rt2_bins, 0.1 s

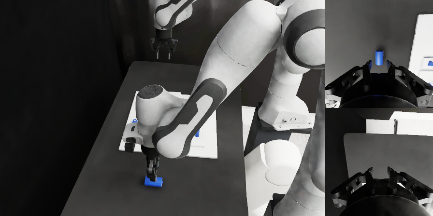R 529 -491 132, 0 0 -100, -100 -4 0, 48. L 464 178 76, -2 2 -100, 3 -100 -2, 49. Camera 345 798 880, 11 -76 -64, -99 -15 0

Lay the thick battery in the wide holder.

0 128 128 128 128 128 128 111 128 128 128 128 128 128 108
